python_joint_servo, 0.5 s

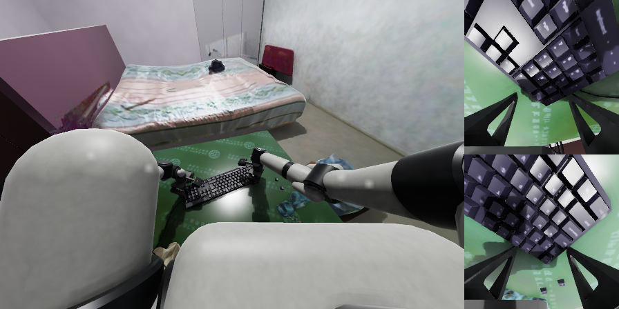R joints -29 0 -42 -54 -32 51 -54, 542 -66 24, 1 4 -100, 91 -41 -1, 89. L joints -26 48 -46 -75 -34 0 -57, 468 324 24, 0 0 -100, -97 24 0, 89. Torso joints 398. Base. Camera 63 57 695, 71 1 -71, 1 -100 -1
right.servo_j([-0.505, 0.004, -0.738, -0.935, -0.559, 0.899, -0.941])
right.gripper.move(0.089)
left.servo_j([-0.454, 0.846, -0.807, -1.318, -0.596, -0.005, -0.992])
left.gripper.move(0.089)
torso.move(0.398)
base.move(0.000, 0.000, 0.000)

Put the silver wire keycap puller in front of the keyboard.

right.servo_j([-0.532, 0.128, -0.808, -1.124, -0.478, 0.974, -0.985])
right.gripper.move(0.088)
left.servo_j([-0.482, 0.916, -0.813, -1.374, -0.544, -0.026, -1.000])
left.gripper.move(0.088)
